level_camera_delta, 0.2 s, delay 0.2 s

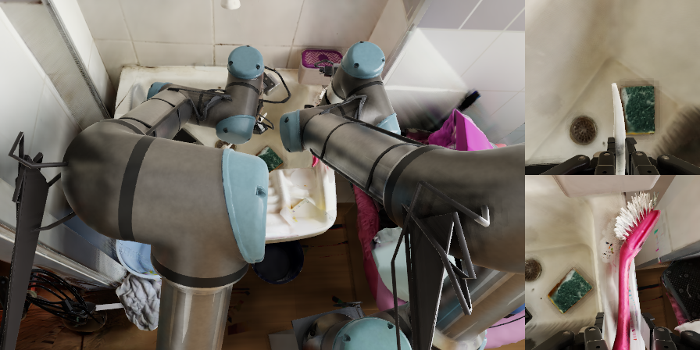R 248 833 512, 1 99 11, 100 0 -8, 41. L 55 909 548, 9 99 9, 64 1 -77, 13. Camera 862, 9 91 40, 99 -10 0

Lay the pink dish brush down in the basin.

R500501499500501500459 L511652539502484496487
